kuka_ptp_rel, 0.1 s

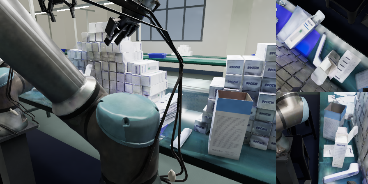R joints 76 -126 121 -70 -47 70, 260 -44 339, 0 71 -70, 100 0 0, 49. L joints 36 -132 105 -75 -83 -89, 262 226 428, 22 -9 -97, -56 80 -20, 81. Camera -245 -486 347, 80 53 -29, 55 -84 0

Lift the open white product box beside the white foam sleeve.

R: GRIP(48.8)
L: PTP_REL {A1 0.09, A2 0.85, A3 -0.01, A4 -1.26, A5 -1.63, A6 -4.95}
L: GRIP(81.9)
